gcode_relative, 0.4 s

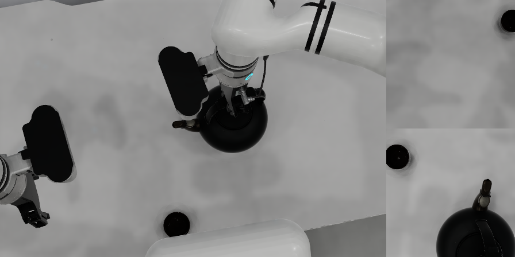R 358 -75 184, 0 0 -100, 99 15 0, 19. L 250 260 206, 1 0 -100, -99 -14 -1, 61. Camera 97 37 1018, 26 -5 -96, -18 -98 0

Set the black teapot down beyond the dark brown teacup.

T1 G91 G1 X-9.3 Y45.1 Z0.3 A0.0 B0.0 C0.0 S0.0
T2 G91 G1 X0.0 Y0.0 Z0.0 A0.0 B0.0 C0.0 S62.0
